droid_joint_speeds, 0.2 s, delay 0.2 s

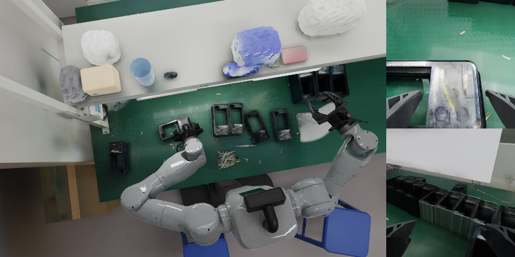R joints -111 -66 149 -118 21 36 65, 362 -414 265, 90 35 -26, 37 -93 2, 79. L joints 38 -30 -3 -125 -103 3 70, 409 183 48, 64 7 -77, 11 -99 0, 71. Camera 234 196 1384, 11 -4 -99, -23 -97 1

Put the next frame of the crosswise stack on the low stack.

[0.00, 0.00, 0.00, 0.00, 0.00, 0.00, 0.00, 0.00, 0.00, 0.00, 0.00, 0.00, 0.00, 0.00, 0.00, 0.47]
